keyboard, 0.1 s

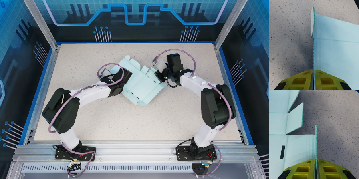R 127 830 595, -44 69 57, 67 -16 72, 2. L -106 839 541, -11 71 69, 60 -51 62, 2. Camera 940, 0 87 50, 100 0 0

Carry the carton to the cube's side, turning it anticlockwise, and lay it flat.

R> a28 s2 q4 x2 L> a21 f1 s14 q3 x2
